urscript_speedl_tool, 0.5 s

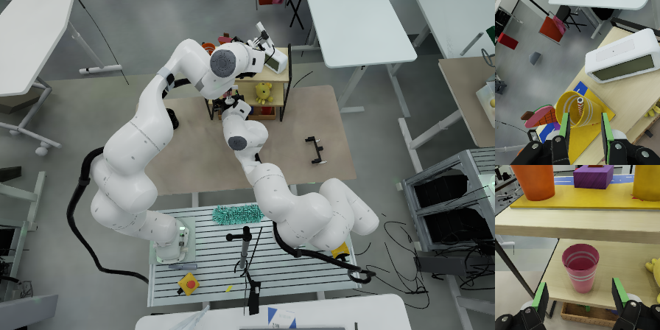R -109 907 696, -16 35 92, 99 0 17, 82. L -9 693 725, 19 61 77, 60 54 -58, 36. Camera 1176, -1 93 35, 100 2 0

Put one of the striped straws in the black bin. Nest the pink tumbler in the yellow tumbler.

speedl(in_tool([-0.002, 0.002, 0.039, 0.00, 0.00, 0.00]), a=5) # right
rq_move(0) # right
speedl(in_tool([0.001, -0.009, 0.068, 0.02, 0.00, 0.01]), a=5) # left
rq_move(155) # left
